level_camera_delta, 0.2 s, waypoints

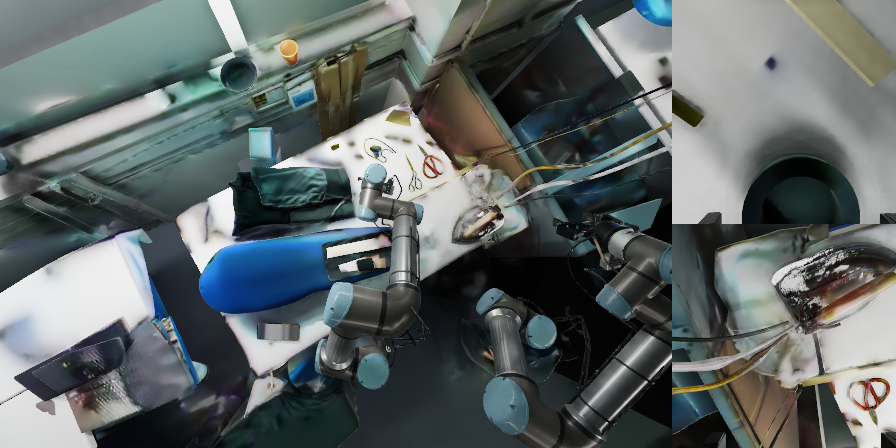R 707 939 140, -9 87 48, -98 2 -21, 88. L 137 1329 300, 0 100 -1, -30 -1 -95, 88. Camera 1364, 0 99 13, 100 0 0

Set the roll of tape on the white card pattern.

R500500500500500500501 L501506498500500500500
